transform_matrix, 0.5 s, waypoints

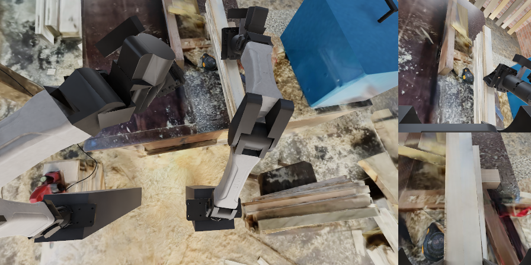R 579 -322 101, 72 10 -69, 13 -99 0, 51. L 361 -113 257, 82 -23 -53, 13 -82 56, 47. Camera 91 -124 655, 28 -12 -95, -3 -99 11
right matrix: 0.685 0.134 0.716 0.579 0.092 -0.991 0.096 -0.322 0.723 0.000 -0.691 0.101; gripper: 0.051
left matrix: 0.558 0.134 0.819 0.361 0.530 -0.817 -0.227 -0.113 0.638 0.561 -0.527 0.257; gripper: 0.047

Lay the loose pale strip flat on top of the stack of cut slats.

right matrix: 0.711 0.135 0.690 0.573 0.088 -0.991 0.104 -0.324 0.698 -0.013 -0.716 0.065; gripper: 0.010
left matrix: 0.559 0.135 0.818 0.361 0.530 -0.817 -0.227 -0.113 0.637 0.561 -0.529 0.257
